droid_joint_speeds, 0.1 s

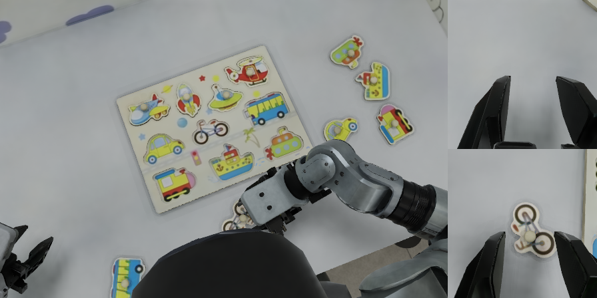R joints -19 -51 28 -35 3 27 67, 148 -56 53, -13 67 -73, 98 18 -1, 39. L joints 8 53 33 -20 -12 42 -70, 218 269 82, 49 -45 -74, -68 -73 0, 39. Camera 107 3 712, 23 -8 -97, -32 -95 0

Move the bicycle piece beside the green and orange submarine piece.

[-0.02, 0.21, 0.26, 0.46, -0.22, -0.33, -0.13, 0.62, 0.00, 0.00, 0.00, 0.00, 0.00, 0.00, 0.00, 0.52]
